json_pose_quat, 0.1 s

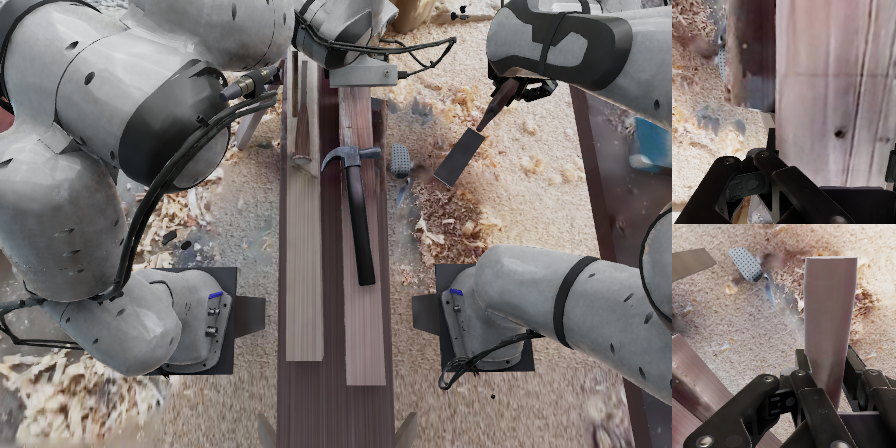R 405 -354 173, -1 1 -100, -63 -78 0, 31. L 503 -51 69, 3 1 -100, -1 100 1, 72. Camera -11 -13 888, 21 1 -98, -1 -100 -1
{"right": {"position": [0.405, -0.354, 0.173], "rotation": [0.001, -0.944, 0.331, 0.008], "gripper": 0.031}, "left": {"position": [0.503, -0.051, 0.069], "rotation": [0.013, -0.003, 1.000, 0.006], "gripper": 0.072}}

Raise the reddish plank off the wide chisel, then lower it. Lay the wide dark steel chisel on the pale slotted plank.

{"right": {"gripper": 0.000}, "left": {"position": [0.497, -0.061, 0.060], "rotation": [0.002, 0.001, 1.000, 0.000], "gripper": 0.089}}
